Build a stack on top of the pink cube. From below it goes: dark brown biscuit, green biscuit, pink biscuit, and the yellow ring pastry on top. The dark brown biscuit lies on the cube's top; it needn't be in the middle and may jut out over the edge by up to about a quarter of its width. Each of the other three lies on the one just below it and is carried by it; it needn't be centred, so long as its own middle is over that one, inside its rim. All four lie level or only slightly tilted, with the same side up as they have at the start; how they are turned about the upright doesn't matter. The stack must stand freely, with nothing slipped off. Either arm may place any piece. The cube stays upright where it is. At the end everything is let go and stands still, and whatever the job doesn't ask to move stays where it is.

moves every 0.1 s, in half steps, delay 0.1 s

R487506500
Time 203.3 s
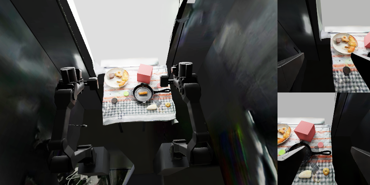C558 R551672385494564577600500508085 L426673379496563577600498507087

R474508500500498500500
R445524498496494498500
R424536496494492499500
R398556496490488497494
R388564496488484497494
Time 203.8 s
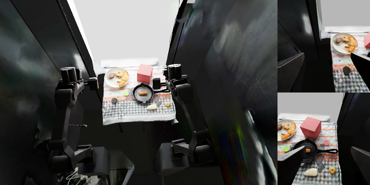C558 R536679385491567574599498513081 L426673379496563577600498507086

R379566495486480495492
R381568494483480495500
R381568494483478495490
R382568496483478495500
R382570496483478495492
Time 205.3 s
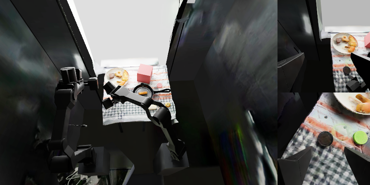C558 R461730380475588539583499556059 L426673379496563577600498507086

R494502499
hold
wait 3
R495508504
R493518511
R490534516
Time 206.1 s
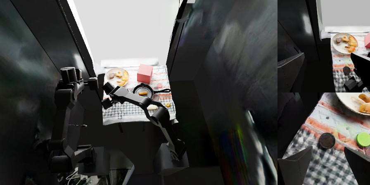C558 R460732381474588540583499556059 L426673379496563577600498507086

R488544520
R489536519
R491528515
R495518509
R494514505
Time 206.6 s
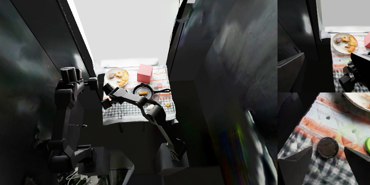C558 R458740384475588540583499555059 L426673379496563577600498507086

R495508504500500503477
R498502501500500503477
R500502500500500500487
hold
hold
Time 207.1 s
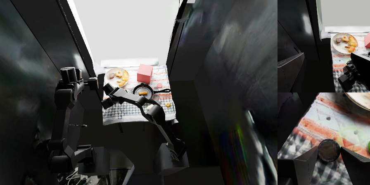C558 R457741385474588540583500555040 L426673379496563577600498507086

hold
R500500500500500500506
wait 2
R504490502500500500490
R508478504
R532456515
R557438527
R586436542500502500490
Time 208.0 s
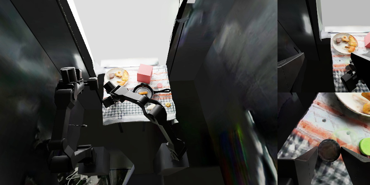C558 R463734388474588540583500555039 L426673379496563577600498507086

R604436551502504499490
R614440555500506497490
R616444557
R617448561500506500490
R615450562
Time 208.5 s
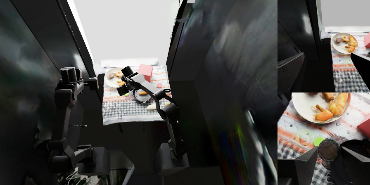C558 R490719402476588540585500552039 L426673379496563577600498507086

R616452564502506499490
R617456568502506499490
R602464565
R588472563
R556486545
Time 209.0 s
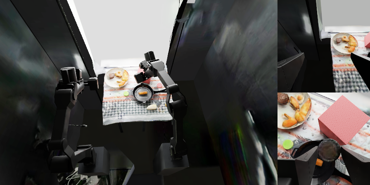C558 R517710418477588541587500549039 L426674379496563577600498507086

R536492533502502499490
R511498514
R504498505
hold
hold
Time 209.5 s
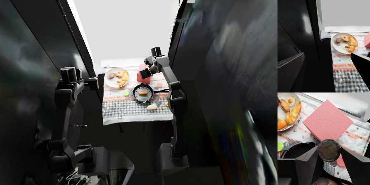C558 R521709422477588541587500549039 L426674379496563577600498507086

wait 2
R494502512
R487504523
R483512536
R481520543
R486524534
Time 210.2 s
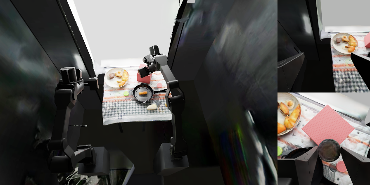C558 R517712429477588542587499549039 L426674379496563577600498507086

R489524521
R496522508
R498518504
R501512502500502500522
R501506502500500500522
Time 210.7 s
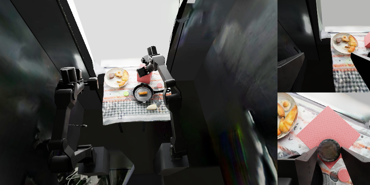C558 R516717431478588541587499549043 L426673379496563577600498507086

R502502499498500501517
hold
hold
hold
hold
